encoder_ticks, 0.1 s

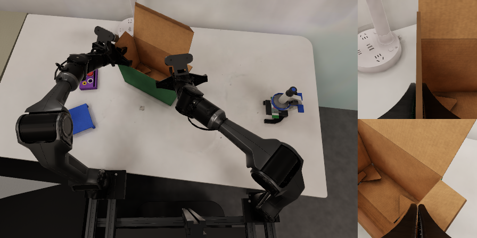R joints 47 105 -89 -45 43 62, 382 48 215, 74 20 -64, 26 -97 0, 0. L joints 8 103 -65 -70 25 88, 495 277 166, 76 -33 -57, -40 -92 0, 3. Camera -23 2 878, 34 4 -94, 12 -99 0
2582,3239,1037,1533,2536,2758,0,2144,3217,1305,1257,2329,3049,3

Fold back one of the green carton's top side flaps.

2574,3227,1054,1524,2528,2765,0,2145,3211,1310,1247,2335,3059,0
